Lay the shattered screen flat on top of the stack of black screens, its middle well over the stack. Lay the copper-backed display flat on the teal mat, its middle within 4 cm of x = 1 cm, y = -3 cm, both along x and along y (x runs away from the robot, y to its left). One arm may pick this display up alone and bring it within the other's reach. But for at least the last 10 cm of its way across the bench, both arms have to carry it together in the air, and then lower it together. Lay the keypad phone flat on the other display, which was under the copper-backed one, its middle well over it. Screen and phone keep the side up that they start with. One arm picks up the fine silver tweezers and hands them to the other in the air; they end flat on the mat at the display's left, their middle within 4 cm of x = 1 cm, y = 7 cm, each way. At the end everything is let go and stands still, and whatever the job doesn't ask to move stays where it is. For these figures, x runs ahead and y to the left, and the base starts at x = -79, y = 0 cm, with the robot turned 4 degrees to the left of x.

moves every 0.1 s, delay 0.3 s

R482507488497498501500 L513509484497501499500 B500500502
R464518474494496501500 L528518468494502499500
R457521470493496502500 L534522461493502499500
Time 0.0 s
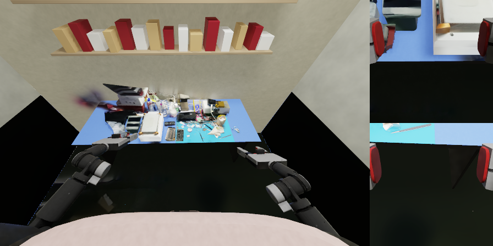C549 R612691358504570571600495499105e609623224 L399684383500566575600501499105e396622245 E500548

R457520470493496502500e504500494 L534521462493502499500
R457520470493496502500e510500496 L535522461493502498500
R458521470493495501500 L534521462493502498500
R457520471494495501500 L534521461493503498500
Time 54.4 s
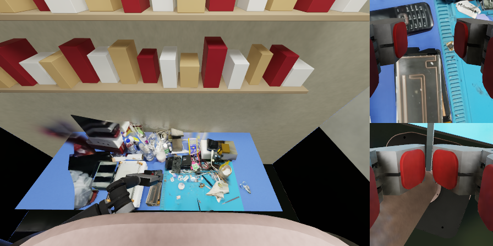C548 R521740268477596518596519522007e583626205 L448733329519590540597489480067e394631238 E500548

L499517493
L499510491500500500506
L498507490
L498504492
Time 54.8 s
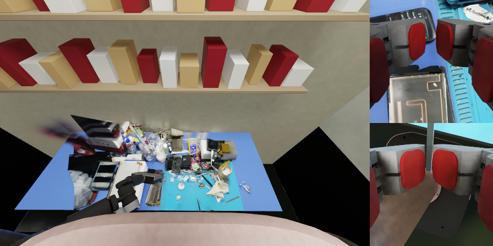C548 R521740268477596518596519522007e583626205 L449743332519589541597489479025e397630243 E500548

L498504492
L500502495
L500501498
hold
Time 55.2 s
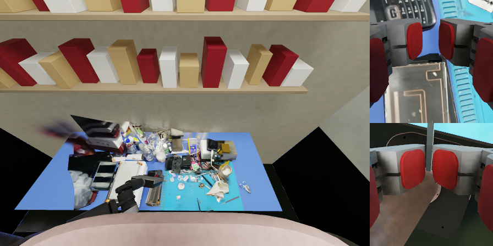C548 R521740268477596518596519522007e583626205 L449745329519589540597489479023e397630241 E500548

hold
hold
hold
hold
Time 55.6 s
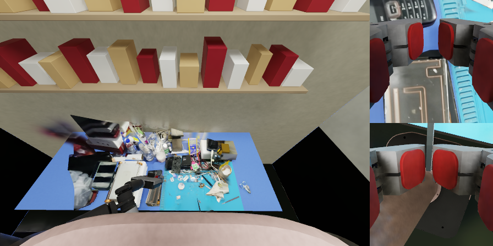C548 R521740268477596518596519522007e583626205 L449746328519589541597489479025e397630240 E500548

hold
hold
hold
hold
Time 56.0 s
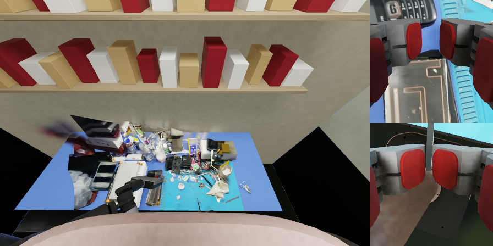C548 R521740268477596518596519522007e583626205 L449746328519589541597489479024e397630240 E500548

hold
hold
hold
hold
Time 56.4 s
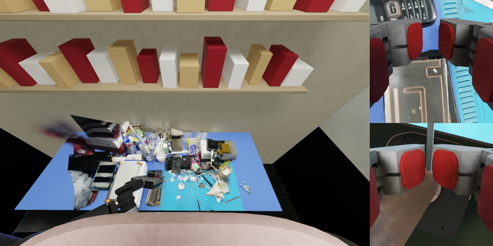C548 R521740268477596518596519522007e583626205 L449746328519589541597489479023e397630240 E500548

hold
hold
hold
hold
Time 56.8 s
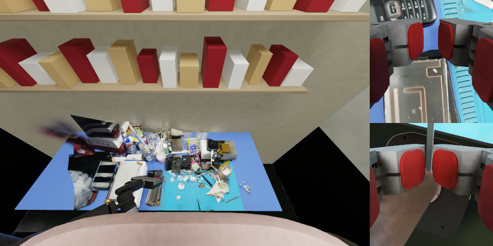C548 R521740268477596518596519522007e583626205 L449746328519589541597489479024e397630240 E500548

hold
hold
hold
hold
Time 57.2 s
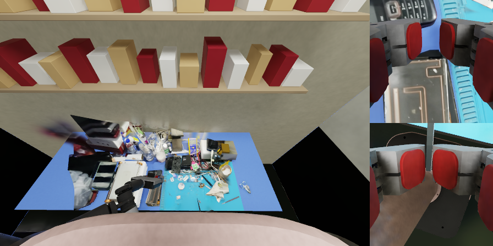C548 R521740268477596518596519522007e583626205 L449746328519589541597489479024e397630240 E500548

hold
hold
hold
hold
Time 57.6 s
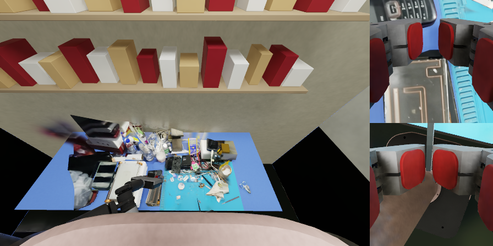C548 R521740268477596518596519522007e583626205 L449746328519589541597489479023e397630240 E500548

hold
hold
hold
hold
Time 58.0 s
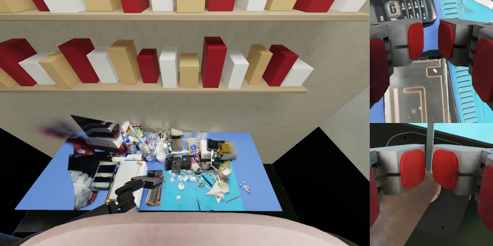C548 R521740268477596518596519522007e583626205 L449746328519589541597489479025e397630240 E500548

hold
hold
hold
hold
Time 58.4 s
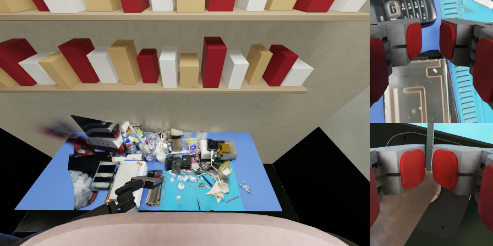C548 R521740268477596518596519522007e583626205 L449746328519589541597489479024e397630240 E500548

hold
hold
hold
hold
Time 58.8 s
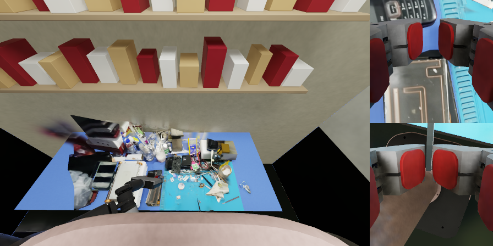C548 R521740268477596518596519522007e583626205 L449746328519589541597489479023e397630240 E500548

hold
hold
hold
hold
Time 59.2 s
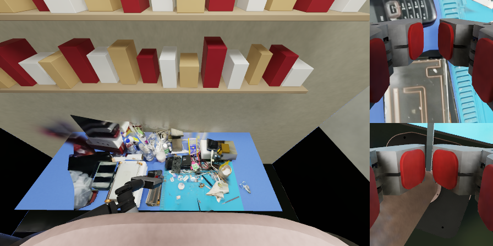C548 R521740268477596518596519522007e583626205 L449746328519589541597489479024e397630240 E500548

hold
hold
hold
hold
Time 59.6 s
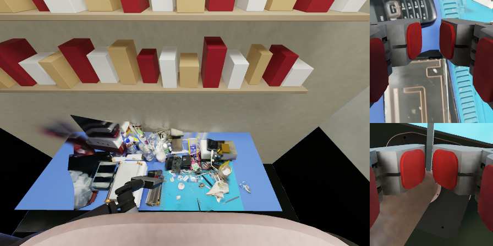C548 R521740268477596518596519522007e583626205 L449746328519589541597489479024e397630240 E500548

hold
hold
hold
hold
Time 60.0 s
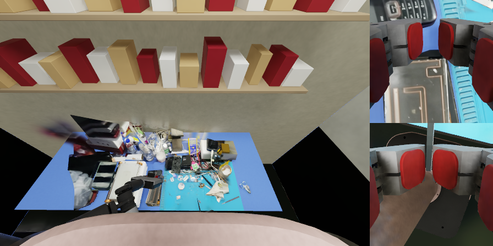C548 R521740268477596518596519522007e583626205 L449746328519589541597489479023e397630240 E500548

hold
hold
hold
hold
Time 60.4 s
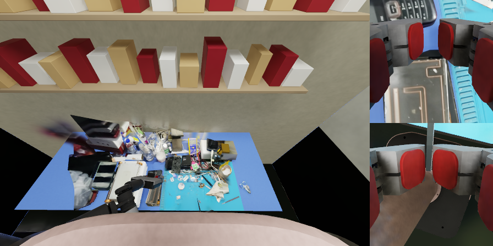C548 R521740268477596518596519522007e583626205 L449746328519589541597489479024e397630240 E500548

hold
hold
hold
hold
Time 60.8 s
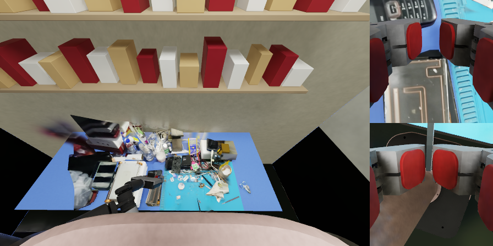C548 R521740268477596518596519522007e583626205 L449746328519589541597489479024e397630240 E500548

L499501499
L498503498
L497505497
L497505497500499500500
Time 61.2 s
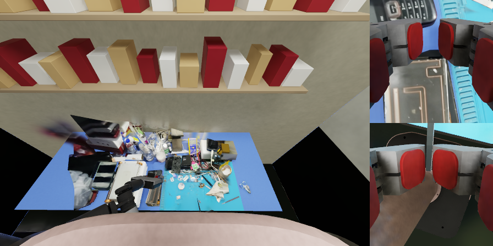C548 R521740268477596518596519522007e583626205 L449746328519589541597489479023e397630240 E500548

L498503496
L499502495
L499501494
L499500494
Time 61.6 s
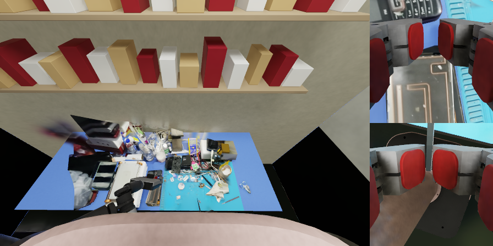C548 R521740268477596518596519522007e583626205 L447748326518590541597489480025e397631239 E500548

L499500493
L499500493
L499500496
hold
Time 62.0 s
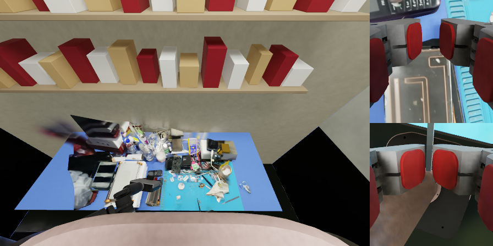C548 R521740268477596518596519522007e583626205 L448748324519589541597489480024e397631237 E500548

hold
hold
hold
hold
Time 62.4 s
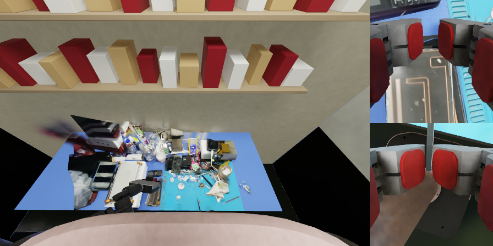C548 R521740268477596518596519522007e583626205 L447748323519589541597489480023e396631235 E500548

hold
hold
hold
hold
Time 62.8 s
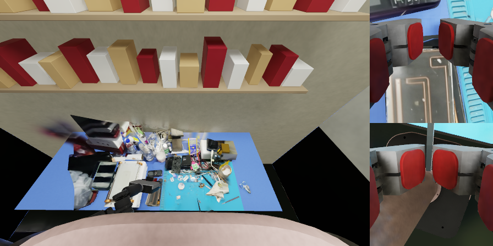C548 R521740268477596518596519522007e583626205 L447748323519589541597489480024e396631235 E500548

hold
hold
hold
hold
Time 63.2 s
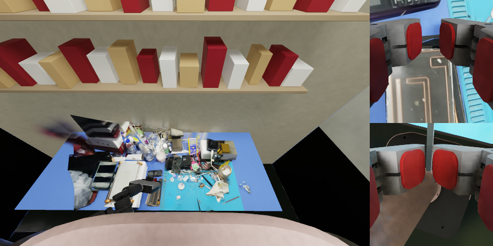C548 R521740268477596518596519522007e583626205 L447748323519589541597489480024e396631235 E500548

hold
hold
hold
hold
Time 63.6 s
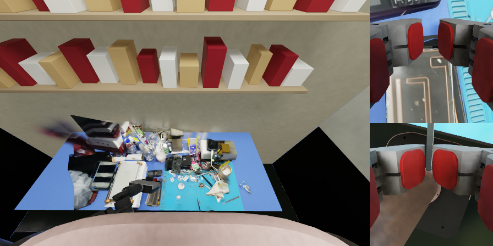C548 R521740268477596518596519522007e583626205 L447748323519589541597489480024e396631235 E500548

hold
hold
hold
hold
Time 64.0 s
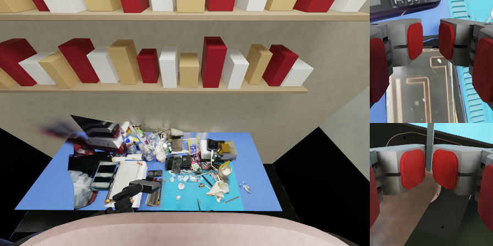C548 R521740268477596518596519522007e583626205 L447748323519589541597489480025e396631235 E500548

hold
hold
hold
hold
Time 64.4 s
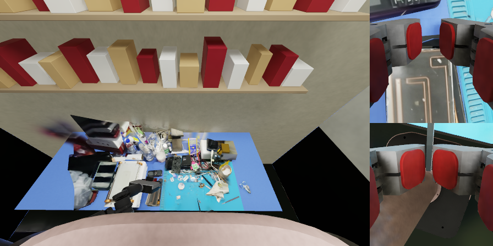C548 R521740268477596518596519522007e583626205 L447748323519589541597489480024e396631235 E500548

hold
hold
hold
hold
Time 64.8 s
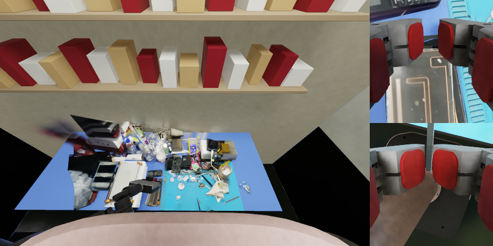C548 R521740268477596518596519522007e583626205 L447748323519589541597489480023e396631235 E500548

hold
hold
hold
hold
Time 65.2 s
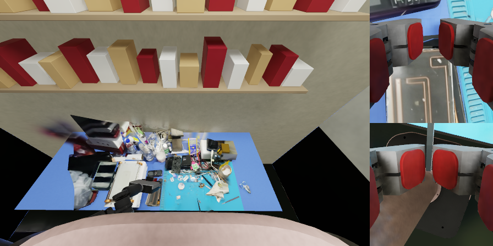C548 R521740268477596518596519522007e583626205 L447748323519589541597489480025e396631235 E500548

hold
hold
hold
hold
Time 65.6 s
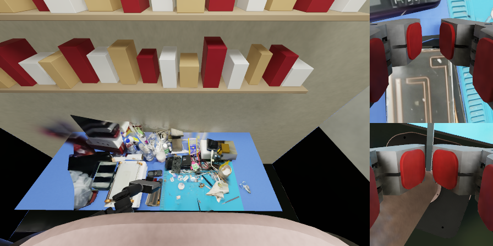C548 R521740268477596518596519522007e583626205 L447748323519589541597489480024e396631235 E500548

hold
hold
hold
hold
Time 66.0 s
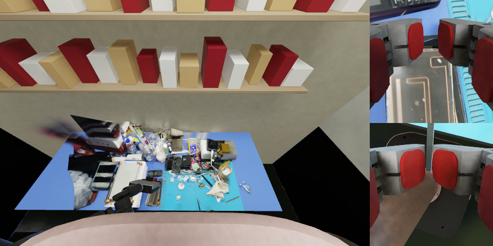C548 R521740268477596518596519522007e583626205 L447748323519589541597489480024e396631235 E500548

hold
hold
hold
hold
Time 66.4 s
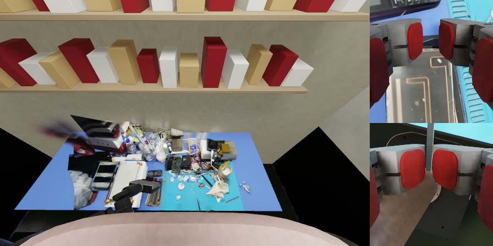C548 R521740268477596518596519522007e583626205 L447748323519589541597489480024e396631235 E500548

hold
hold
hold
hold
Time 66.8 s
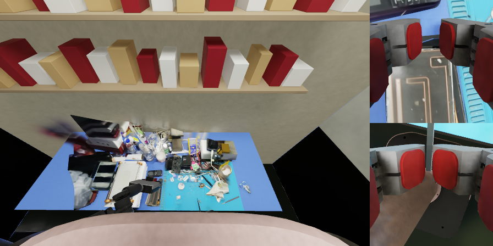C548 R521740268477596518596519522007e583626205 L447748323519589541597489480023e396631235 E500548

hold
hold
L499500495
L499500489
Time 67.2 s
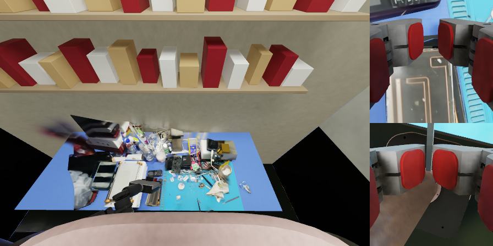C548 R521740268477596518596519522007e583626205 L447748323519589541597489480023e396631235 E500548

L498500485
L498500484
L498501485
L498501487
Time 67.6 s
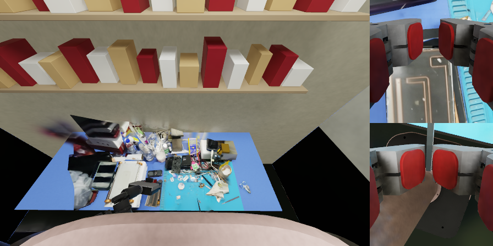C548 R521740268477596518596519522007e583626205 L447748320519589541597489480025e395631232 E500548

L498500493
L499500498
hold
hold
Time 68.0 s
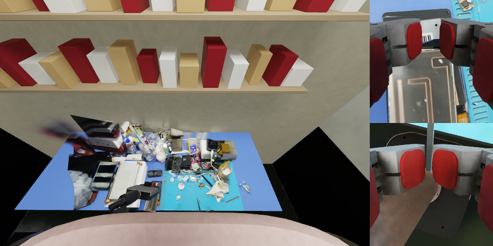C548 R521740268477596518596519522007e583626205 L446748315518589541597489480023e394631228 E500548

hold
hold
hold
hold
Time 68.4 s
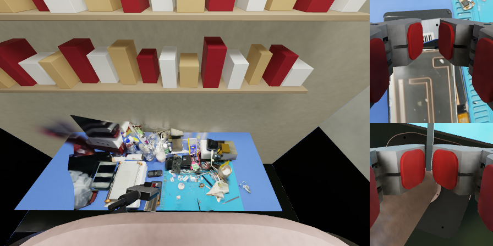C548 R521740268477596518596519522007e583626205 L446748315518589541597489480023e394631228 E500548

hold
hold
hold
hold
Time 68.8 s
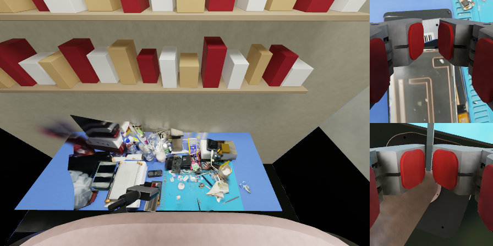C548 R521740268477596518596519522007e583626205 L446748315518589541597489480025e394631228 E500548

hold
hold
hold
hold
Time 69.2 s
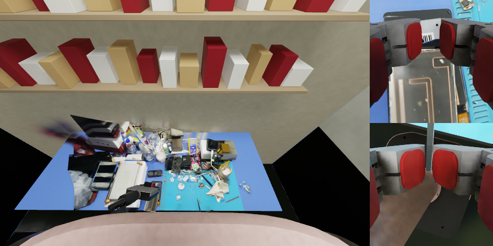C548 R521740268477596518596519522007e583626205 L446748315518589541597489480024e394631228 E500548

hold
hold
hold
hold
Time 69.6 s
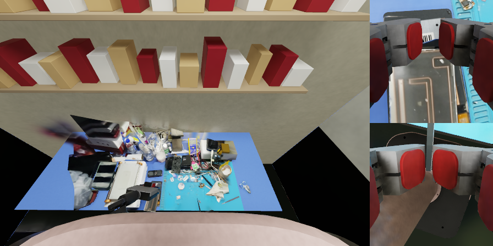C548 R521740268477596518596519522007e583626205 L446748315518589541597489480023e394631228 E500548

hold
hold
hold
hold
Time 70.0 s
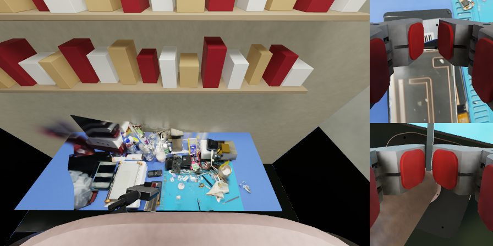C548 R521740268477596518596519522007e583626205 L446748315518589541597489480025e394631228 E500548

L500500495
L499499489
L498500486
L498500485
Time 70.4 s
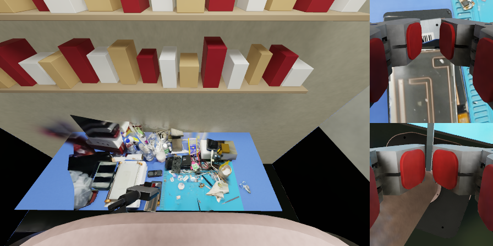C548 R521740268477596518596519522007e583626205 L446748314518589541597489480025e394631227 E500548

L497500486
L498500488
L499500493
L500500498
